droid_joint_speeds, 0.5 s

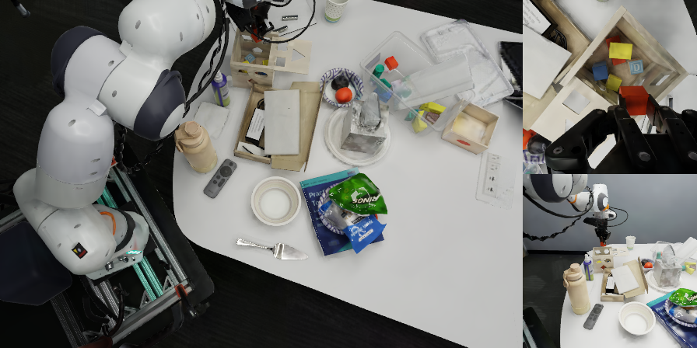R joints 9 38 19 -83 -13 119 30, 659 290 201, 0 2 -100, 1 100 2, 28. Camera 280 -306 1076, 15 23 -96, 84 -55 0

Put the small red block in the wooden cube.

[-0.01, -0.01, 0.01, -0.02, -0.01, 0.03, 0.00, 1.00]
